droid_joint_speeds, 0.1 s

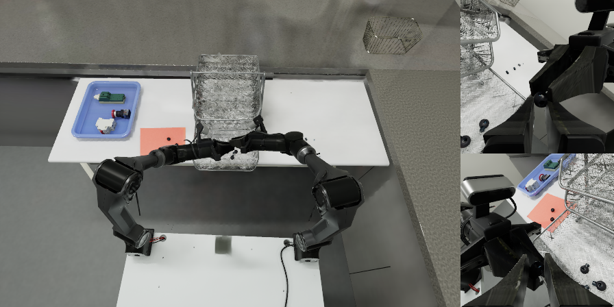R joints 16 93 -53 87 53 -84, 316 -30 197, 24 89 -39, 74 -42 -52, 16. L joints -24 101 -45 62 -56 -71, 305 -18 179, 29 -94 -20, -75 -35 56, 14. Camera -161 -27 978, 48 1 -88, 3 -100 0

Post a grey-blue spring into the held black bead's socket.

[-0.01, 0.01, -0.29, -0.22, 0.03, 0.34, 0.84, 0.01, -0.02, 0.00, 0.02, 0.00, -0.01, 1.00]
